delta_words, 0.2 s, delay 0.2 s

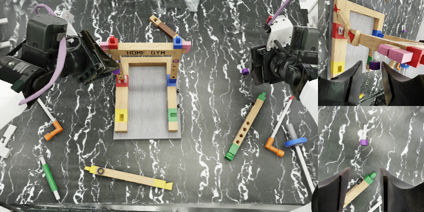R 301 695 362, -11 77 63, 97 -6 25, 49. L -111 613 324, 47 68 56, 71 -67 21, 29. Camera 803, 2 94 34, 100 -2 0

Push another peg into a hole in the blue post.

R left 10 down 55 away 31 tipnear 4 cw 6 tipleft 5 open 1 L left 19 up 27 near 18 tipaway 1 tipright 1 close 1
